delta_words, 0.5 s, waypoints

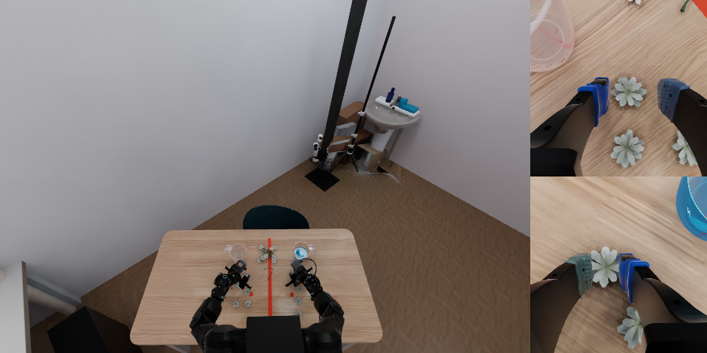R 132 1237 469, -34 77 54, 85 1 53, 23. L -125 1205 454, 39 77 51, 79 0 -61, 42. Camera 1249, -1 72 69, 100 2 0

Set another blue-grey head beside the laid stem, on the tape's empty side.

R left 48 up 33 away 5 ccw 5 close 11 L left 1 down 33 away 2 tipaway 0 close 2
